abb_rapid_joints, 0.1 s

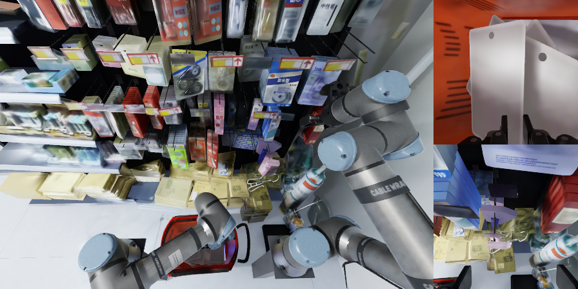R joints -72 -53 -112 -78 82 17, 371 -418 1164, 47 0 -88, -1 -100 -1, 88. L joints -144 -193 -77 -42 105 -74, 128 77 165, -16 69 -71, 16 -69 -71, 19. Camera -115 -31 1662, 63 -2 -78, -2 -100 1
T_ROB_R: MoveAbsJ [-71.9,-53.3,-111.6,-78.3,81.8,16.6], vmax, fine, tool0;
T_ROB_R: g_MoveTo 87.6;
T_ROB_L: MoveAbsJ [-144.4,-193.4,-77.5,-42.2,105.5,-74.3], vmax, fine, tool0;
T_ROB_L: g_MoveTo 19.4;

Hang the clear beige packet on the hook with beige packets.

T_ROB_L: MoveAbsJ [-143.2,-194.7,-77.7,-44.5,107.1,-74.7], vmax, fine, tool0;
T_ROB_L: g_MoveTo 19.8;
